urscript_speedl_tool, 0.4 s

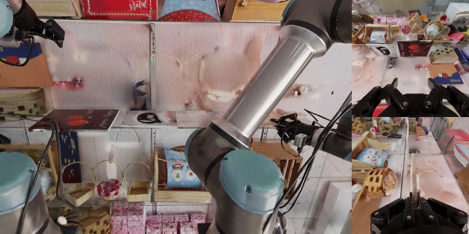R 429 373 879, -56 1 83, -1 -100 1, 14. L -388 57 699, -4 55 83, -100 -2 -4, 88. Camera 418, 1 38 93, 100 -2 0

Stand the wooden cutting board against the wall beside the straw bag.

speedl(in_tool([0.049, 0.190, -0.085, 0.51, -0.01, -0.24]), a=5) # right
rq_move(255) # right
speedl(in_tool([0.000, 0.000, 0.000, 0.00, 0.00, 0.00]), a=5) # left
rq_move(0) # left
